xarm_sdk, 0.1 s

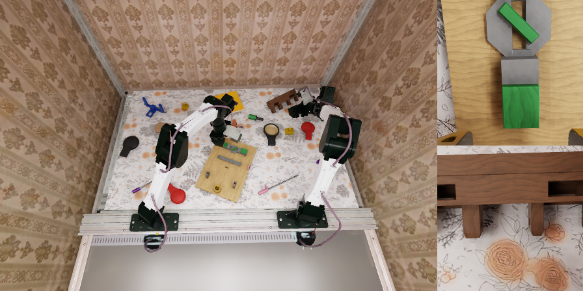R 547 -373 78, 68 36 -64, 49 -87 3, 82. L 360 9 73, -8 -17 -98, -92 39 0, 48. Camera -169 16 958, 49 2 -87, -1 -100 -3
right.set_servo_cartesian([547.4, -372.7, 77.9, 177.6, -50.2, 31.0])
right.set_gripper_position(750)
left.set_servo_cartesian([360.3, 8.7, 73.4, 179.7, -10.7, -113.1])
left.set_gripper_position(441)

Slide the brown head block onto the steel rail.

right.set_servo_cartesian([547.7, -365.8, 68.6, 180.0, -49.4, 30.6])
right.set_gripper_position(758)
left.set_servo_cartesian([360.1, 8.5, 73.5, 179.7, -10.7, -113.1])
left.set_gripper_position(451)
